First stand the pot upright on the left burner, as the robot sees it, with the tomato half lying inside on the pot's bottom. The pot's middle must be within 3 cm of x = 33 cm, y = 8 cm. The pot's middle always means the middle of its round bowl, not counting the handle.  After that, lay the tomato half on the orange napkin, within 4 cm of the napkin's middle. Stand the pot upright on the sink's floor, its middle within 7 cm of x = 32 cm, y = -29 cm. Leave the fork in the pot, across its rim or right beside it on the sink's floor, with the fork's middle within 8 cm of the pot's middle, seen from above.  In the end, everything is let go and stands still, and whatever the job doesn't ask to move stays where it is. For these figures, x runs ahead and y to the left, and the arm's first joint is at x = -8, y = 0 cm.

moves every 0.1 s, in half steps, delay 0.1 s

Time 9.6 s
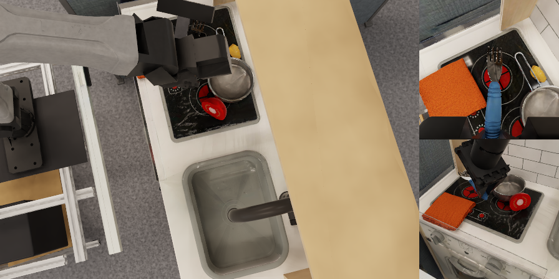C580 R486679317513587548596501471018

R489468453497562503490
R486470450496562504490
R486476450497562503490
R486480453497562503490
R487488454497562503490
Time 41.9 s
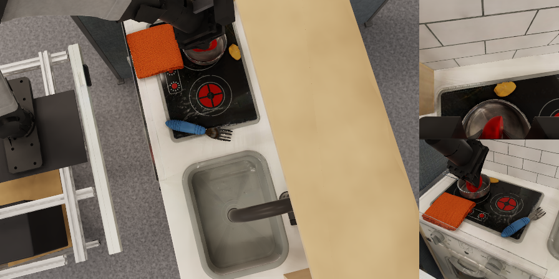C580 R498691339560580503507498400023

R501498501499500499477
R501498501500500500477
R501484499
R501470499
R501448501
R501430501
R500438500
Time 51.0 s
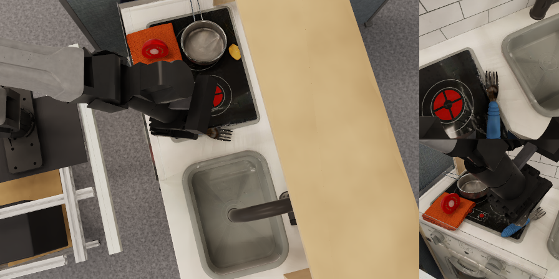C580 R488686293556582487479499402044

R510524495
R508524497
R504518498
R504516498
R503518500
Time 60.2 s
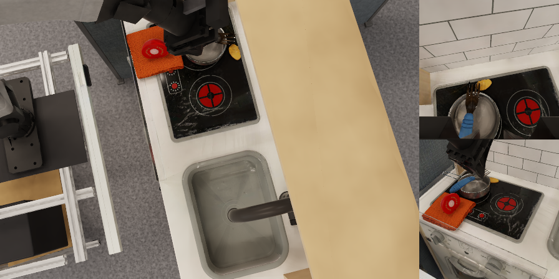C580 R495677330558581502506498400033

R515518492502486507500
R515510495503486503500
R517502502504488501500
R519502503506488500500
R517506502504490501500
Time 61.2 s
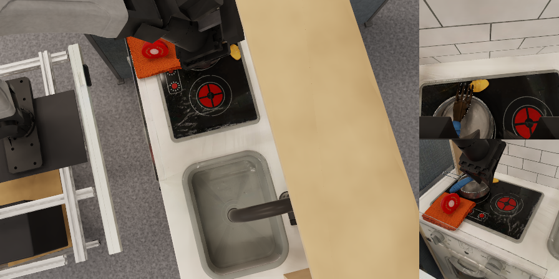C580 R498684327553584505513497401033

R510490506504494498500
R510490506504496498500
R510490504
R510490504
R509490502
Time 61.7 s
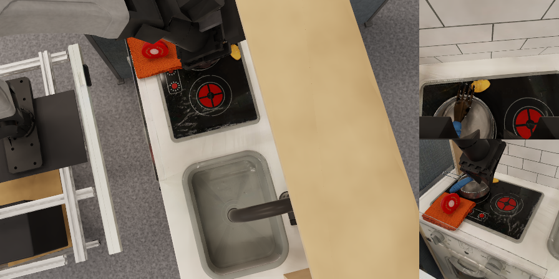C580 R499684327553584507515499401033

R504494504
hold
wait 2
R503514500
R504526501
R507532501
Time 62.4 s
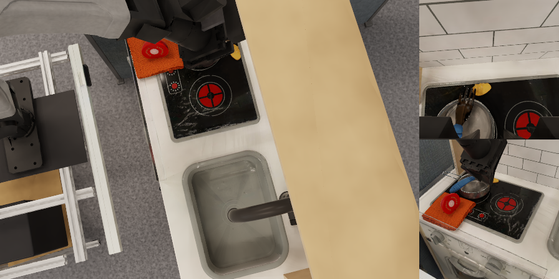C580 R500684328554584508515499401033

R506532500
R501528499
R497526497
R496528496
R494532495
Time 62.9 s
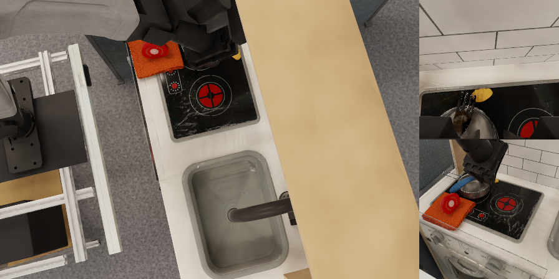C580 R502687328555583508515500401033

R491536495
R490532494
R488526492
R488518492
R488516492
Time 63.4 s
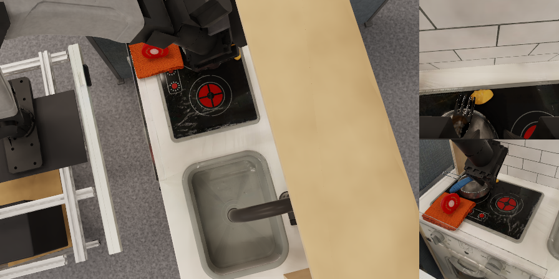C580 R503690329555583508515500401033

R488516492
R485516492
R487514494
R493508496
hold
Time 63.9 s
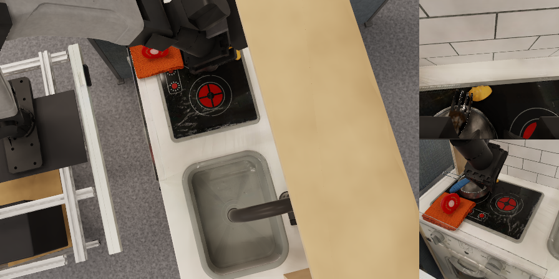C580 R501692328554584508515499401033

hold
hold
R500500500500500500467
R500500500500500500467
R500500500500500500481
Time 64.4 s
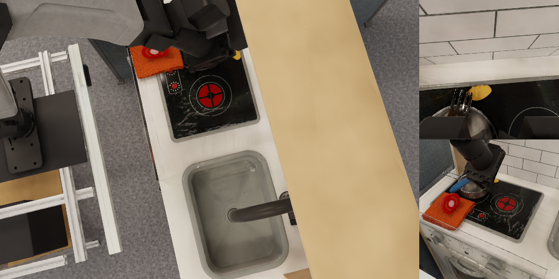C580 R501692328554584508515499401005

R500500500500500500494
R500500500500500500494
R500500500500500500494
R500488500
R500478500
R500462500
R500444500
R501446501
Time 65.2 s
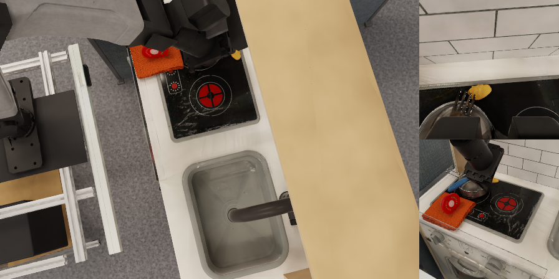C580 R500692327552585507515499401005

R506448502
R509454502501500493494
R510456504502500491494
R513456503502500491494
R514456505504500490494
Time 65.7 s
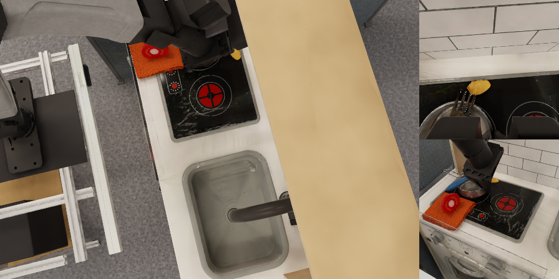C580 R499690327550586506516498401005

R516460506504500490494
R512472505504500493494
R504490501
R499504499
R496508499
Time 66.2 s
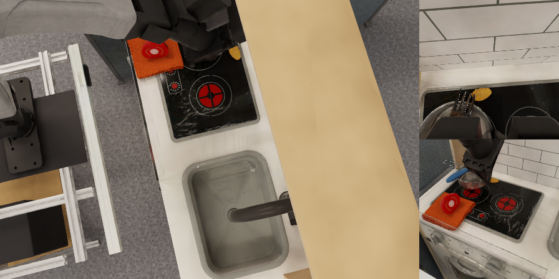C580 R502684328555583508515499401005

R496508499
R497508500
R497508500
R497506500
R497506500
R497506500
R497506500
R497506500
R494496471
R491484444499502501494
R489482440
R483478432
R482478433499498499494
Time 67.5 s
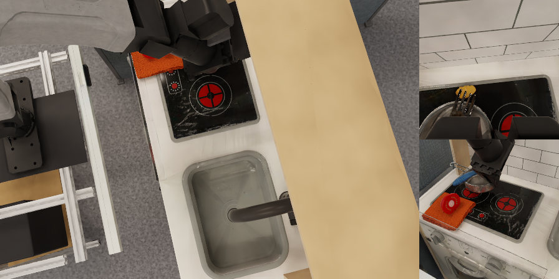C580 R502683318554584506512499401005

R477482423
R481488446
R480492442
R478494440500496500494
R475494429
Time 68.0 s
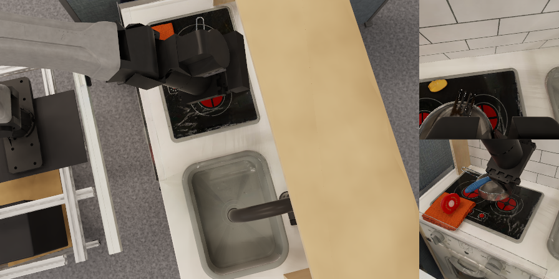C580 R498682305553585506511500401005

R481492440
R482490439
R479492439500494497494
R475492432501492499494
R480494445501494499494
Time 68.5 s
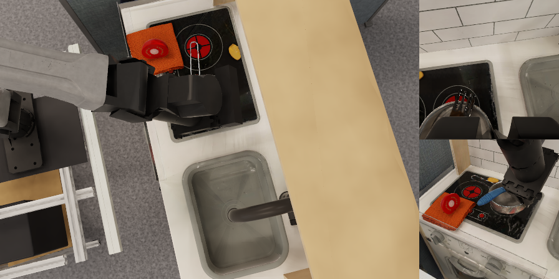C580 R495681289553584505509500400005

R481494443500494497494
R480496442499492499494
R476496433501492499494
R480494445500494500494
R482494442499494499494
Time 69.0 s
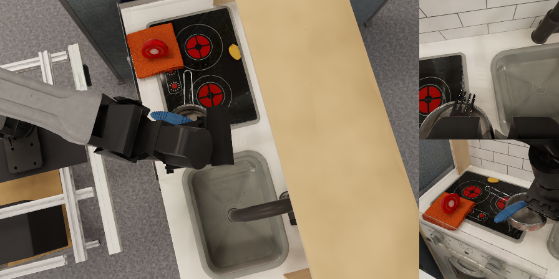C580 R492681273554584504507501400005

R485494441500492497494
R489494431500492497494
R495494442500494497494
R498494439500494497494
R496498438501494499494
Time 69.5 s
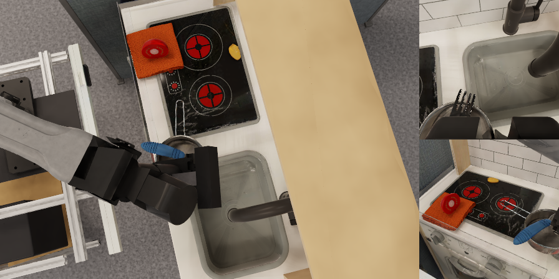C580 R488680260554584504507500400005

R494502428503494500494
R493502438
R496504438500498500494
R501508439500502500494
R506510427500506500494
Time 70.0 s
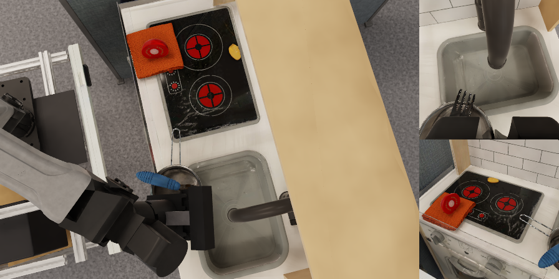C580 R486681246554584504505501400005

R506508439
R513510434500512500494
R526514435501516499494
R535518424501522499494
R528516442501518499494
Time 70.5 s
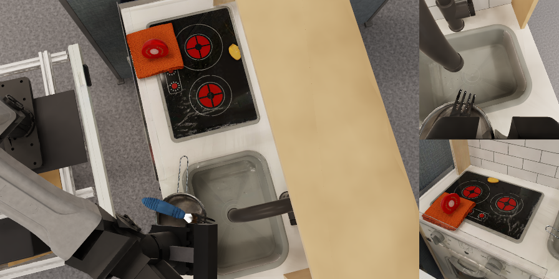C580 R489684232554584500497502400005

R539514441499524499494
R555512441497528500494
R573514433496532499494
R556514446497526500494
R562512478497516500494
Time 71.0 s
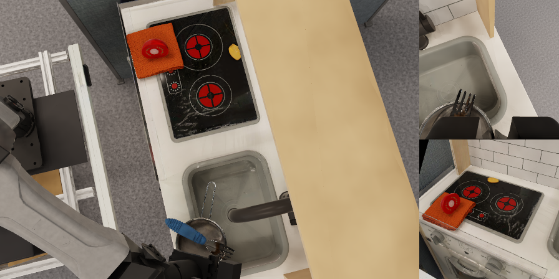C580 R498687220554584492482502402005

R575508503499506501494
R593506516499500501494
R575508518
R551534524502500504494
R533560524502500507494
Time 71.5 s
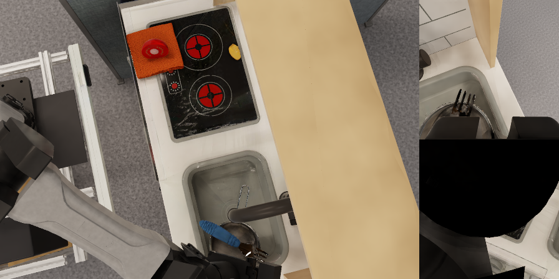C580 R513688223556582492484501401005

R531576525500500506494
R521576521499492504494
R516562525497484500494
R509552526497480497494
R506546524497480497494
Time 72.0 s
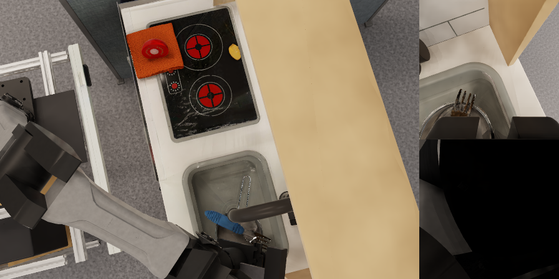C580 R514699227553585496489502401005

R506542521497482497494
R511538518497486497494
R512536516498490496495
R512536516500492497495
R509536516
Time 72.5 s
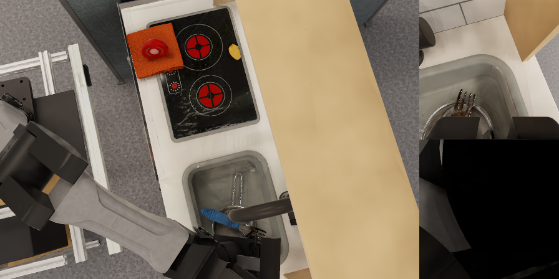C580 R514704229554584498495501400005

R509536516
R509536516
R508530515
R506526514
R505522512
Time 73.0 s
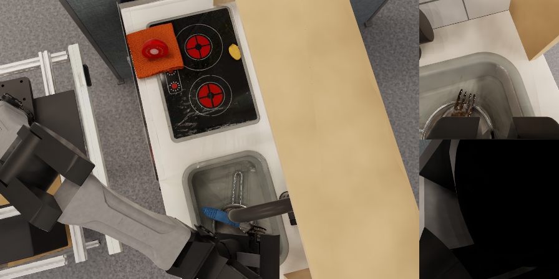C580 R514706229555584498496501400005

R505520512
R504520514
R502518513
R499516510
R498514506
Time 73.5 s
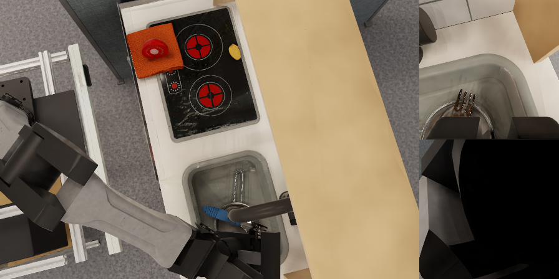C580 R516707230556583499497501400005

R495510503
R493508502
R493506502
R493506502
R496504502
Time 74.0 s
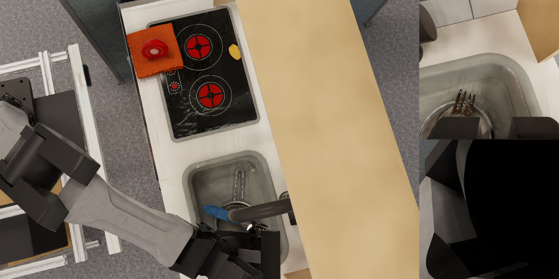C580 R516708230556583499497501400005

R497502500
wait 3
R497500500500500503521
R497498500500500503521
R497478495499502501519
R502452483
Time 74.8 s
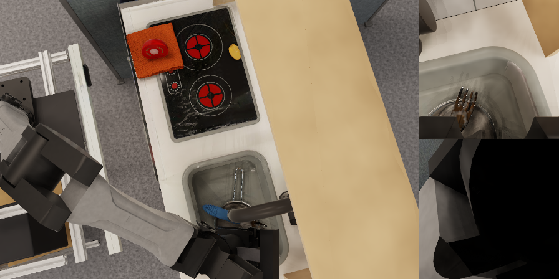C580 R514710232553585501498503400027

R497410476497502503500
R495372472496502507500
R488348465493502502500
R470346465494502498500
R444372467495502493523
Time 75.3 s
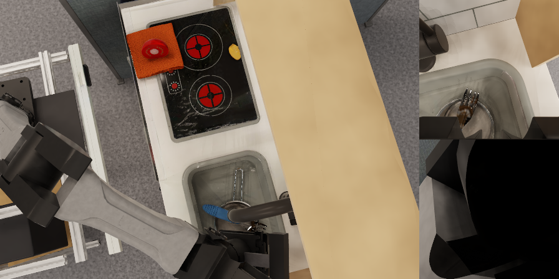C580 R514696230549587502499503400026

R437394460495502488523
R458424468496502486513
R479448484497500489500
R501462496498498490500
R507464504498496490500
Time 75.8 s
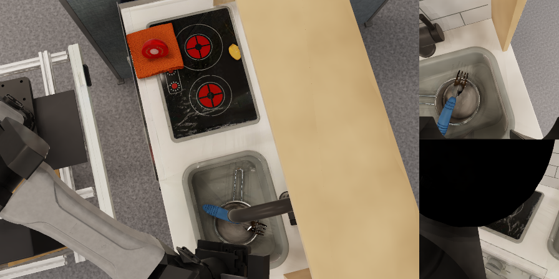C580 R504687224549587500496502400049

R509464502498496490500
R510464501497498489500
R508464499497498489500
R508468497497498492500
R508478494497500492500
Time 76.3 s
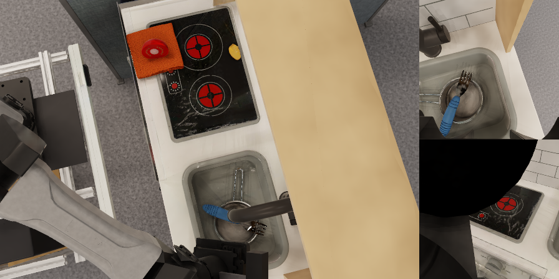C580 R505684225552586500497502400049

R505492494
R505498494
R502500494
hold
hold
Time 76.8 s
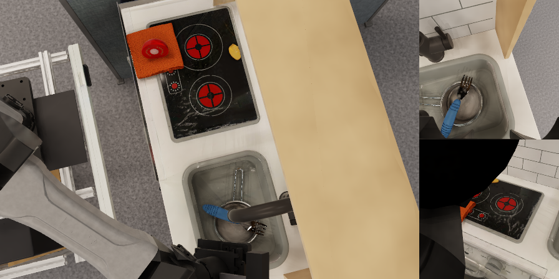C580 R506683225553585500498501400049

hold
hold
hold
hold
hold
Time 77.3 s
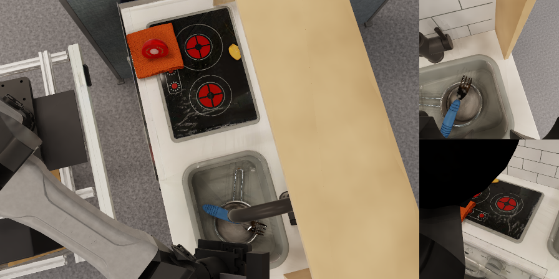C580 R506683225554584500498501400049

hold
hold
hold
hold
hold
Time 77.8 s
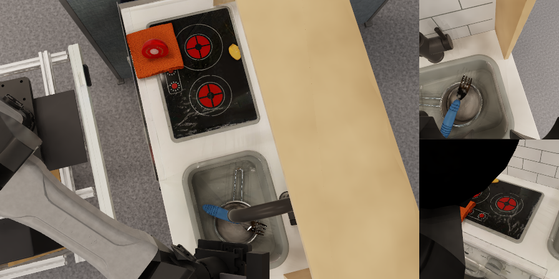C580 R506683225554584500498501400049

hold
hold
hold
hold
hold
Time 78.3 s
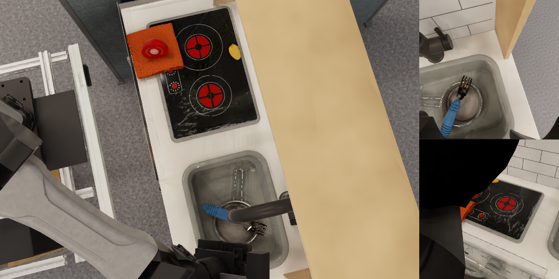C580 R506683225554584500498501400049

done
